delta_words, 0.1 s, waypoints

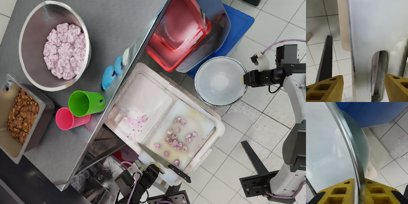R 130 886 64, -62 78 0, 78 62 11, 7. L -280 848 -379, 16 97 20, 55 -26 80, 47. Camera 869, -32 95 -4, 95 32 0

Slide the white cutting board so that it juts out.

R left 6 down 4 near 8 tipnear 2 close 7 L right 0 tipaway 0 close 1
